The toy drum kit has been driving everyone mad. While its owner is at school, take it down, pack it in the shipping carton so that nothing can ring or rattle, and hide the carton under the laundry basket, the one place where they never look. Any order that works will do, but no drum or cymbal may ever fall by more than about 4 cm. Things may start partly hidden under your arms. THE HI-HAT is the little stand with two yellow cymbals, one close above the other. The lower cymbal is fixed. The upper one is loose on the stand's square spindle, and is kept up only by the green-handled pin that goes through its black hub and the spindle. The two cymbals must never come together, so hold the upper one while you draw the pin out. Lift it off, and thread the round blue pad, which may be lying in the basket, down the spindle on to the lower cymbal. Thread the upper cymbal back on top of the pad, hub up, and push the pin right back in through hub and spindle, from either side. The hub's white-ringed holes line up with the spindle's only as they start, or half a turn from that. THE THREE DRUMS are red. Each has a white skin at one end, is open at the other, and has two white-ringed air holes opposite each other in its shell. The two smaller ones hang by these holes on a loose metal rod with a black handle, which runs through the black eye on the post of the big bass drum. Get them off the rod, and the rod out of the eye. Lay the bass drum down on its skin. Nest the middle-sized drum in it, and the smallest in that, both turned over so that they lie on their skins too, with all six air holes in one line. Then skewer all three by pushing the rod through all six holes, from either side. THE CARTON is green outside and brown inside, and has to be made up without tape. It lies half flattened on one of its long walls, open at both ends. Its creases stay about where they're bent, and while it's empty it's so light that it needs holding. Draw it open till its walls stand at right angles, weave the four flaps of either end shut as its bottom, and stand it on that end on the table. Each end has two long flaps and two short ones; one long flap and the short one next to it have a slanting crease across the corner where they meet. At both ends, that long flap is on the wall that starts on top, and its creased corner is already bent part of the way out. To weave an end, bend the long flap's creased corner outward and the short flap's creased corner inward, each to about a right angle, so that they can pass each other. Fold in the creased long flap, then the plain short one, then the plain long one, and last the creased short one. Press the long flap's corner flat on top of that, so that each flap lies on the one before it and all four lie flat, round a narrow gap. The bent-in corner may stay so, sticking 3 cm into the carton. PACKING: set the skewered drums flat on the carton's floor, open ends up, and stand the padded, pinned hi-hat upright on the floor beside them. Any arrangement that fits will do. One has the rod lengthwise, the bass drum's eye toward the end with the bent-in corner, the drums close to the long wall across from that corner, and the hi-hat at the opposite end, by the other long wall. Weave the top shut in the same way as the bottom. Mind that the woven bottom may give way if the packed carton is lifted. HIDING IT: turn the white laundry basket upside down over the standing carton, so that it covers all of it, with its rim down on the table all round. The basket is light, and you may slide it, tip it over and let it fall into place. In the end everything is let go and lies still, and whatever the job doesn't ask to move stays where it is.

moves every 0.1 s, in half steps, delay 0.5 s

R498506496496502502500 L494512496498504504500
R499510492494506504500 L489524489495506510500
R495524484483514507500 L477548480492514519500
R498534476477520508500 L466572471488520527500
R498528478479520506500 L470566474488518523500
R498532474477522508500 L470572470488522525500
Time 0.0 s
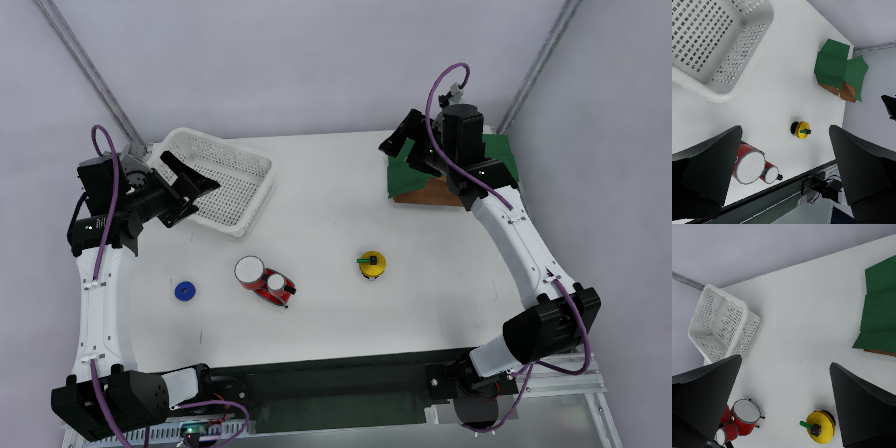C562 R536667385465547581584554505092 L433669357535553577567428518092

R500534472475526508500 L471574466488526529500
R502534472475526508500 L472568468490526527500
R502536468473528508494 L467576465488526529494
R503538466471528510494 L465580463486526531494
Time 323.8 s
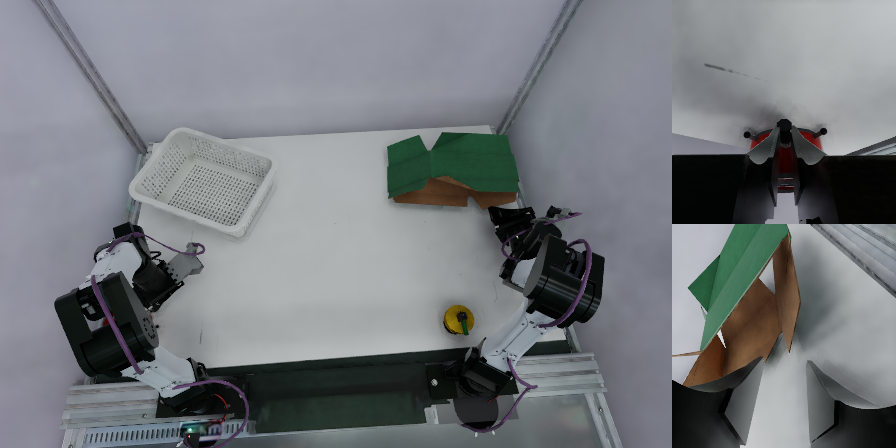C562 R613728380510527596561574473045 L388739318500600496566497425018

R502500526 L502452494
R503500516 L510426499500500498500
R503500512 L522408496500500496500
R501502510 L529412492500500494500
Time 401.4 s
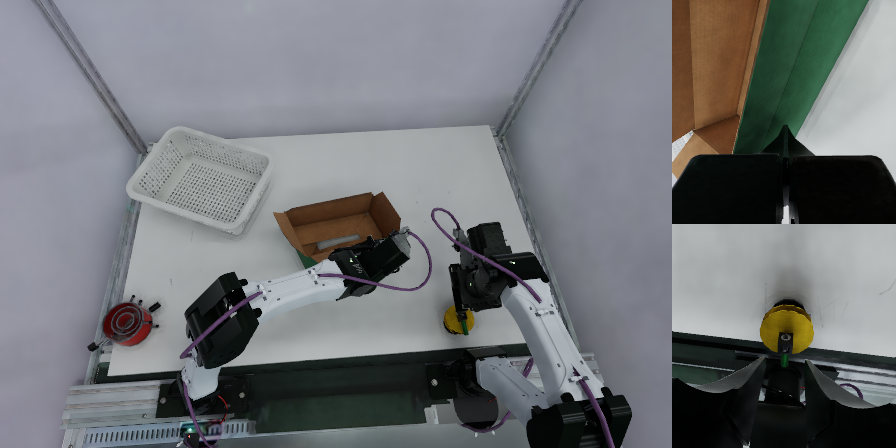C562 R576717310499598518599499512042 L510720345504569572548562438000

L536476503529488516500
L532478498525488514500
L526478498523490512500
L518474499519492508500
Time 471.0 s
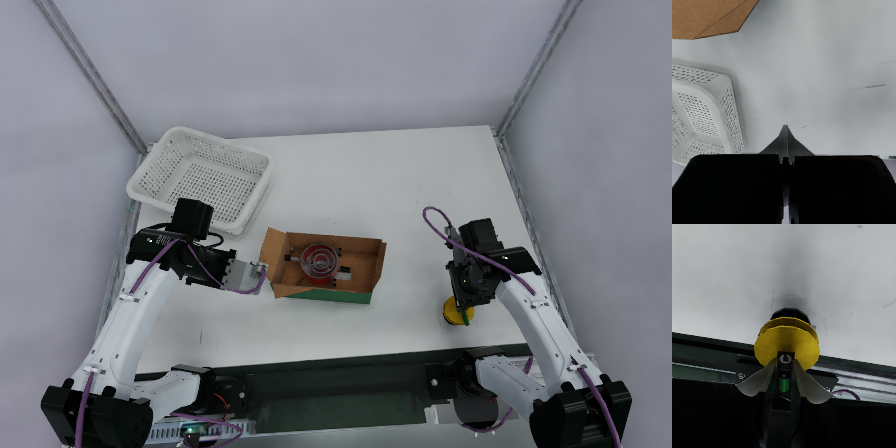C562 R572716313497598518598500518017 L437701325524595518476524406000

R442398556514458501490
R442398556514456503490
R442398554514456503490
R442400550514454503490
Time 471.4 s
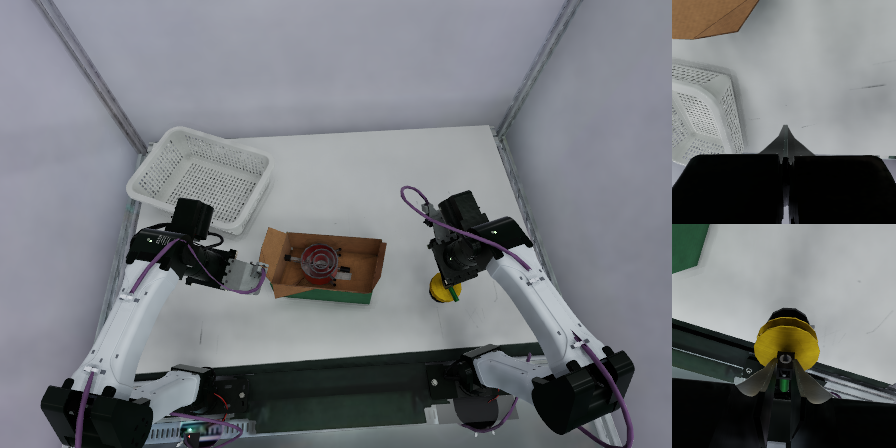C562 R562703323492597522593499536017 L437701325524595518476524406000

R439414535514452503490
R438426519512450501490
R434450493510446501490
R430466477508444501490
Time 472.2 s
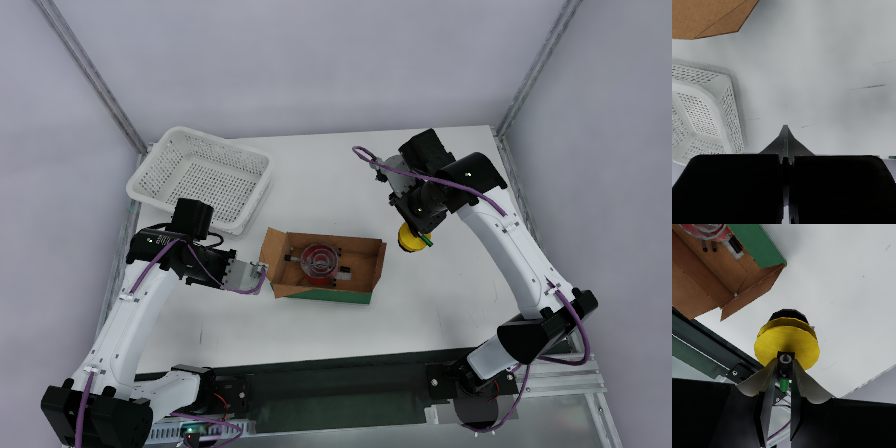C562 R541680342481594528571494570017 L437701325524595518476524406000

R417480478514446507490
R421478484515450509490
R436474493513460511490
R448480498511468511490
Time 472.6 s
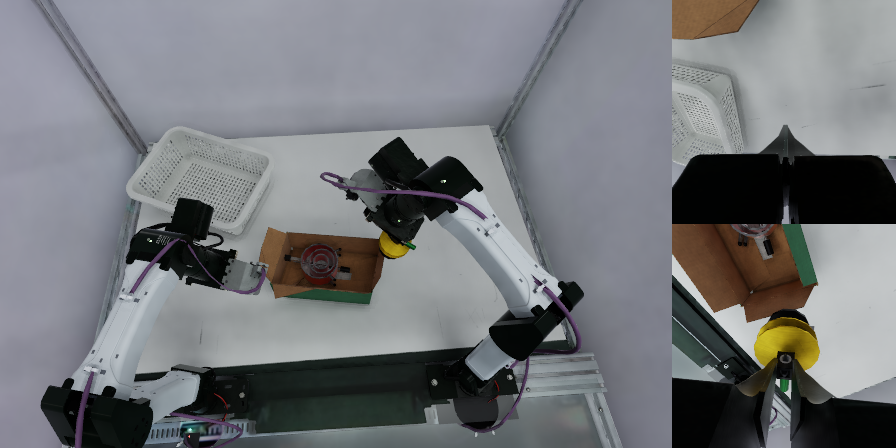C562 R530680336476594522550492586017 L437701325524595518476524406000

R456482503509476511490
R458484503509478509490
R462486503507482509490
R467486508505488508490
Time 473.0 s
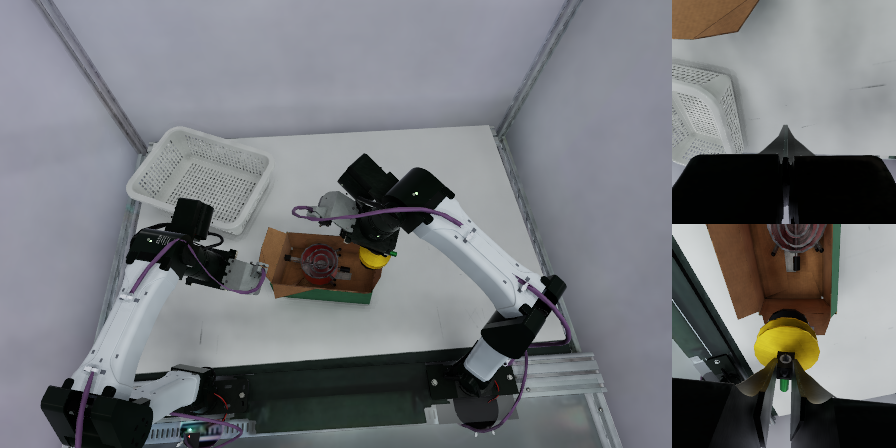C562 R519682330473595516526491596017 L437701325524595518476524406000

R475484510505492508490
R477484510505494510490
R481480507505494510490
R481480507505494510490
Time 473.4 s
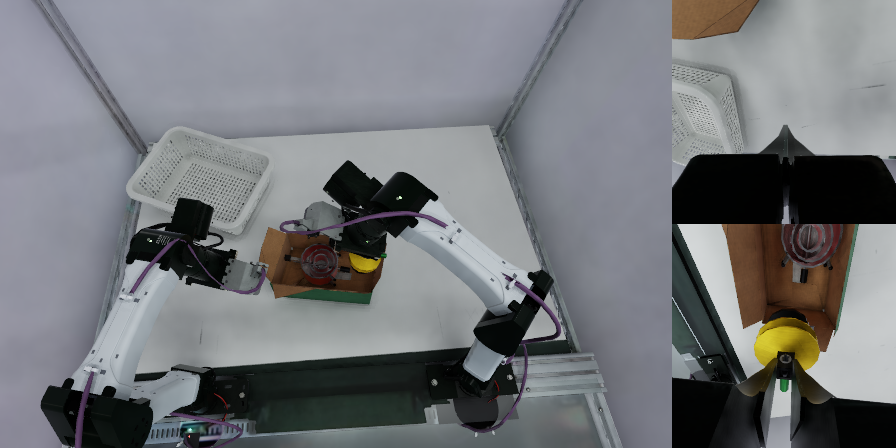C562 R514684329473595513515491598017 L437701325524595518476524406000

R480486504503496508490
R482484505503496508490
R482480505505496510490
R486474505505496512490
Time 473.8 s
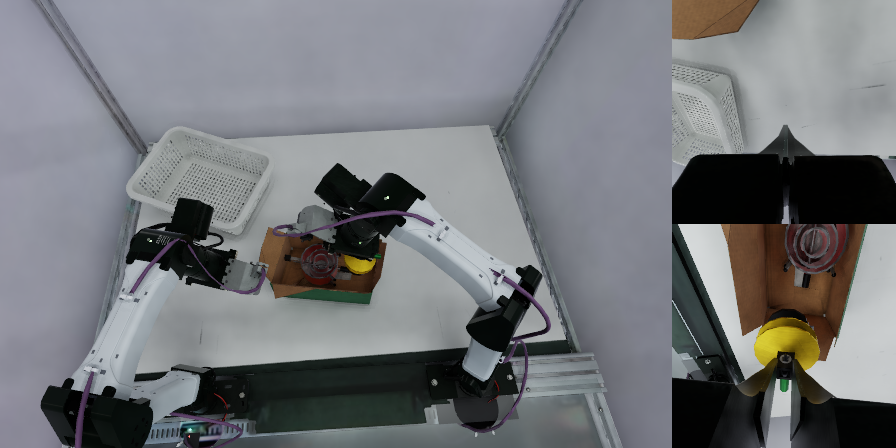C562 R512686330475596511513492599017 L437701325524595518476524406000

R488470505507496513490
R488470505507496513490
R488470505507496513490
R488470505507496513490
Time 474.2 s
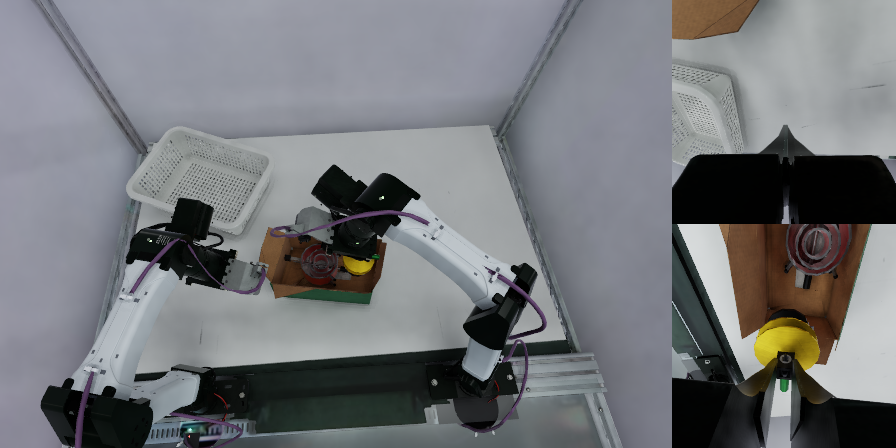C562 R511688330476597510512493599017 L437701325524595518476524406000

R488470505507496513490
R488470505507496513490
R490472503507496511490
R492476503505498510490
R496484500504498506490
R500486498
R500486498
R500486498
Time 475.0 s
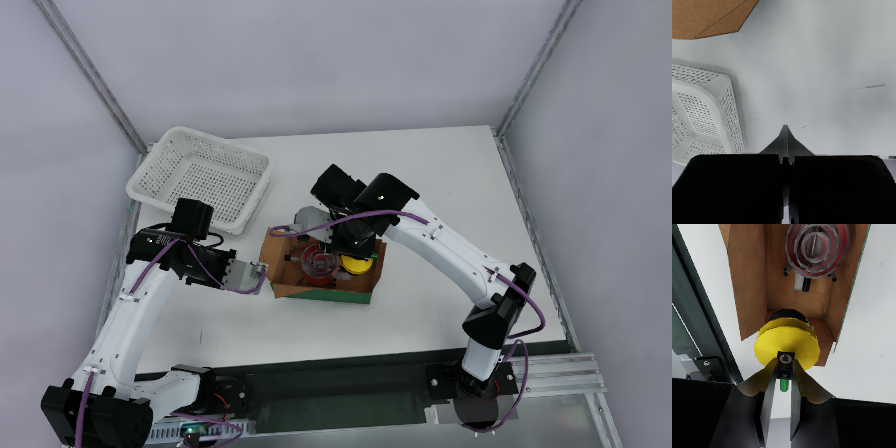C562 R510687330474596511511492599017 L437701325524595518476524406000

R500486498
R500488498
R502488498
R502488498
R502488498
R502490498
R502490498
R502490498
R502490496
R502490496
R498498498500500500490
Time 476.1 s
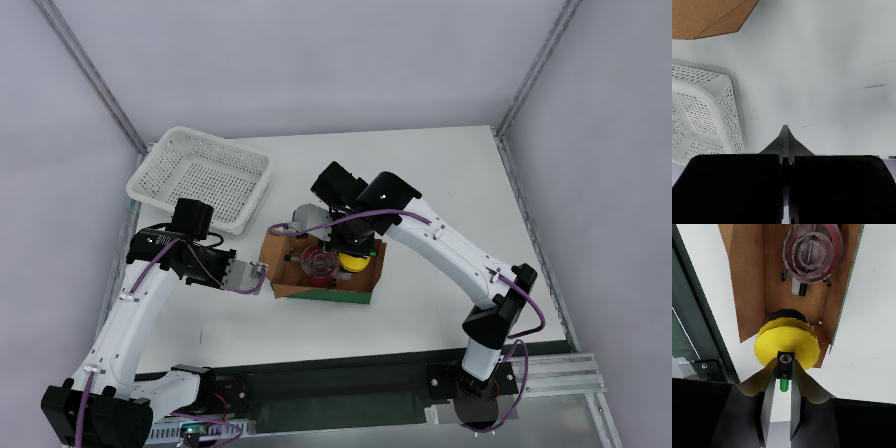C562 R509686331472595511510491599017 L437701325524595518476524406000

R494506498498500498490
R490526497494500494490
R488548499489502489490
R490574501485502485490
R494592502483502481490
R502598498485504483490
R508598495485504483490
R512588495489504487490
R514580497493504491490
R514576499494504496490
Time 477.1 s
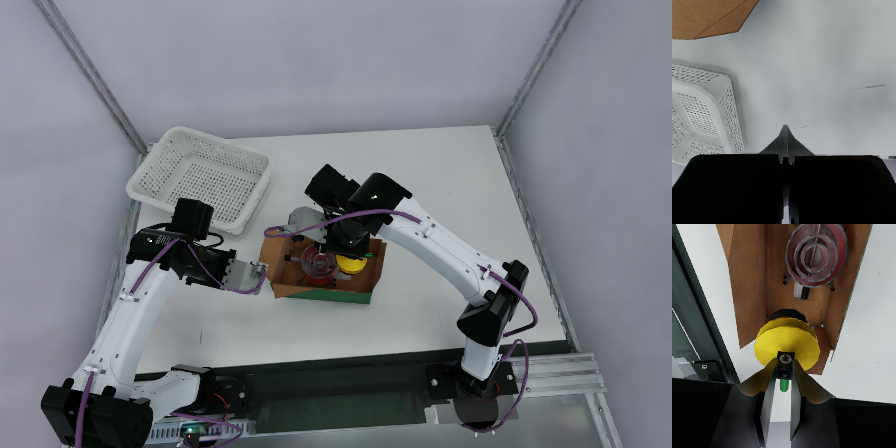C562 R507690331475596509509493599017 L437701325524595518476524406000

R514570497
R512558497
R510548499
R510540501
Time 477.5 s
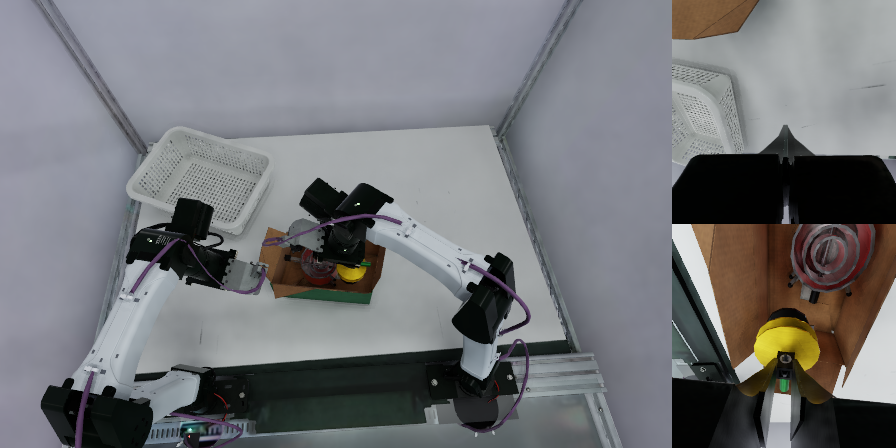C562 R508702330481598504509498600017 L437701325524595518476524406000

R512534501
R512530499
R514528499
R516528497
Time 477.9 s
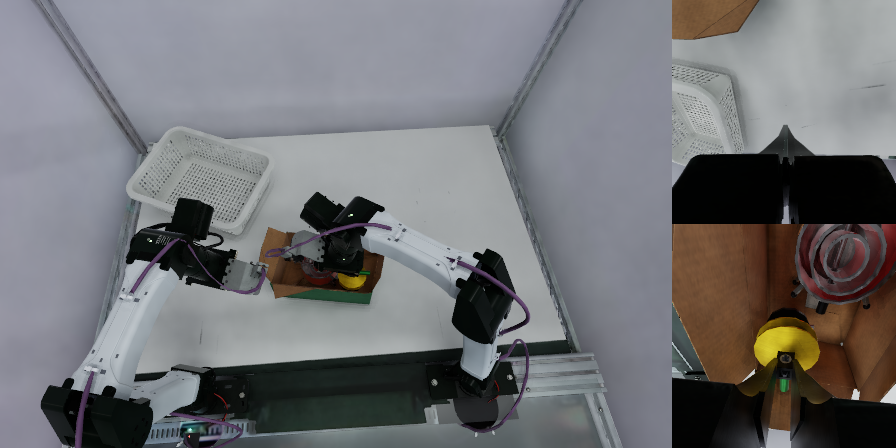C562 R508713329483599501509500600017 L437701325524595518476524406000

R518526497
R518524495
R518522495
R518522495
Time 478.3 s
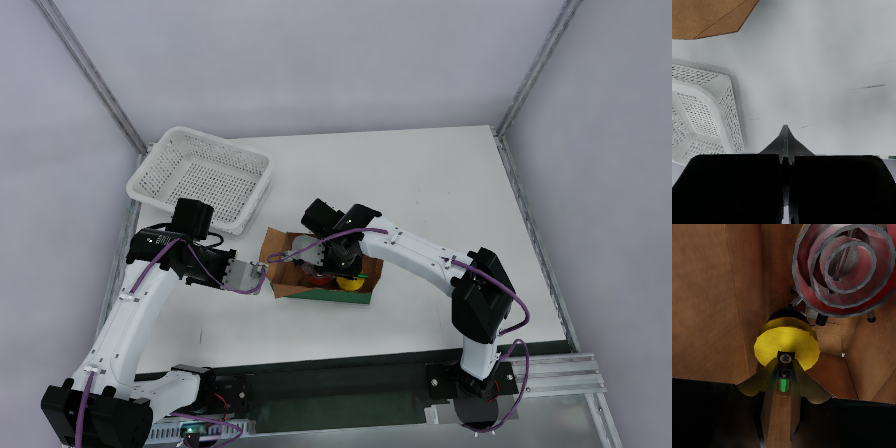C562 R508719330482598502509499600017 L437701325524595518476524406000

R518520495
R521520494
R521518494
R521516494496502496490
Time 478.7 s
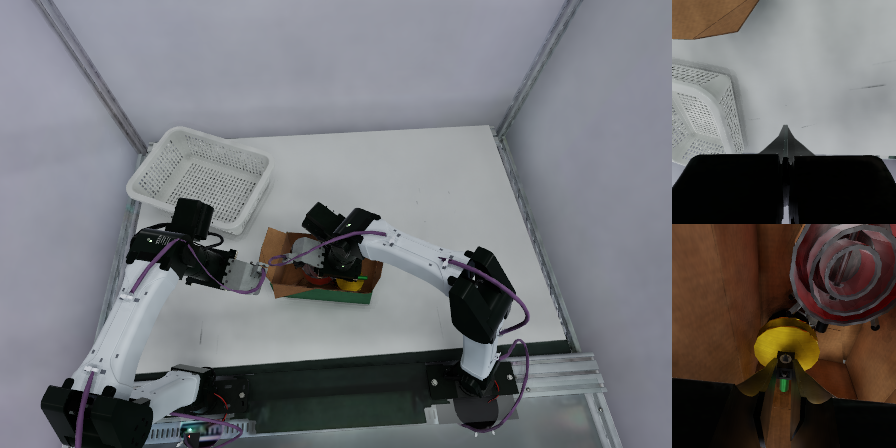C562 R507722330481598503509499600017 L437701325524595518476524406000

R521514494496502494490
R523512494496502494490
R523512492496502494490
R523512492496502494490
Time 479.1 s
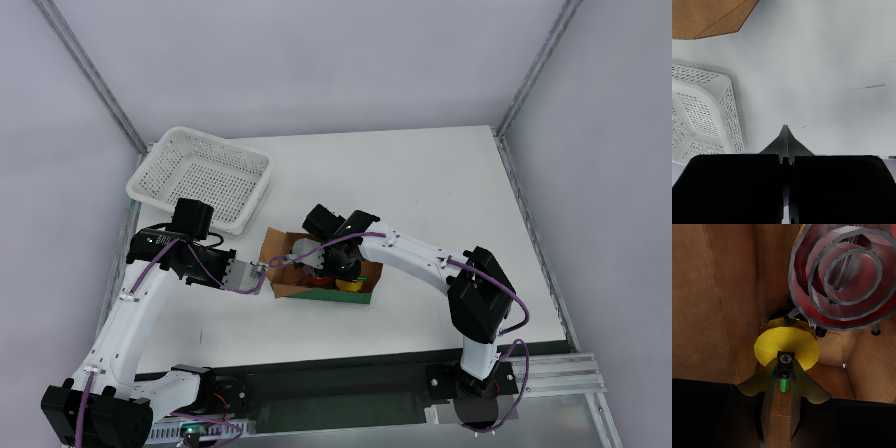C562 R507724330481598503509498600017 L437701325524595518476524406000

R523512492496502494490
R525512492496502494490
R525512492496502494490
R523508492496502494490
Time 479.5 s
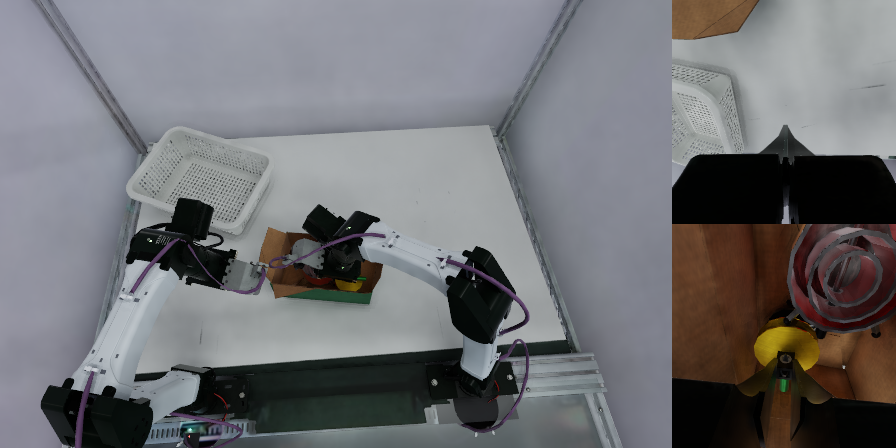C562 R507724331480598504509498600017 L437701325524595518476524406000

R523508492496502494490
R523508492494502494490
R523508492496502494490
R523508492496502494490
R523508492496502494490
R523508492496502494490
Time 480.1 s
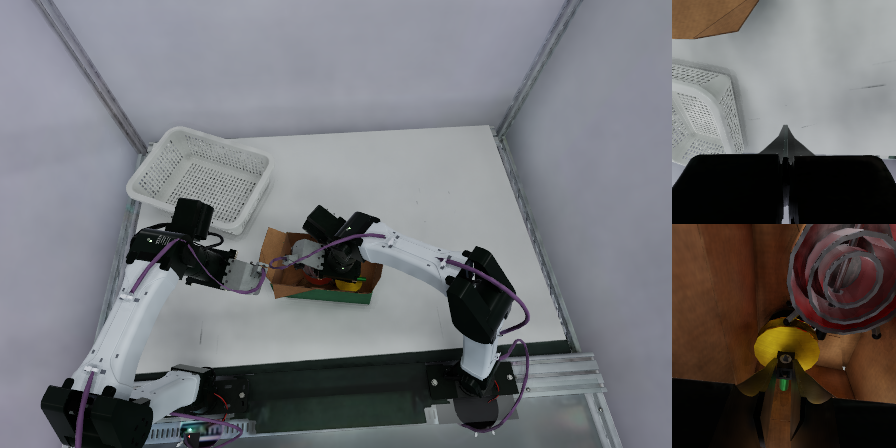C562 R507725330480598504509498600017 L437701325524595518476524406000

R523508492494502494490
R523508492494502494490
R521508494494502494490
R519508491497502492490
R519508491497502492490
R519508493497502492490
R519508493497502492490
R519508493497502492490
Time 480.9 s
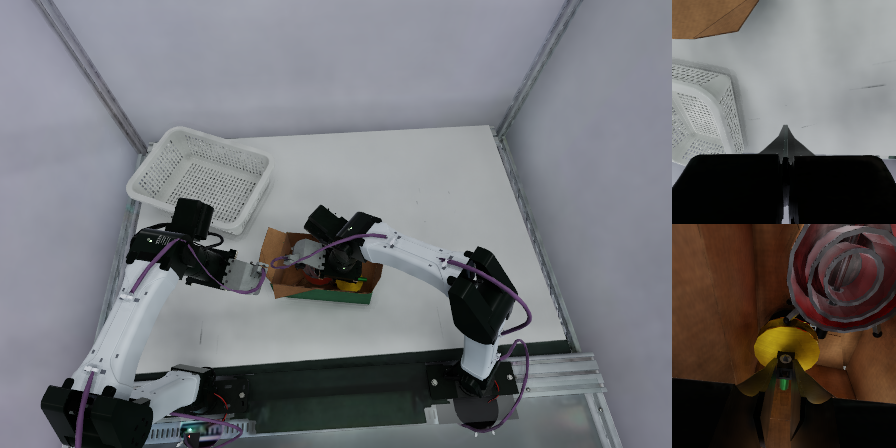C562 R507724330479598504509498600017 L437701325524595518476524406000

R519508493497500492490
R519508491497500492490
R519504491497502492490
R521500492497502492490
R521496490496502494490
R521490490494502494490
R521490490494502494490
R519490491496502494490
R513496493
R506498496
R502502498
R502506498
R502506498500500498514
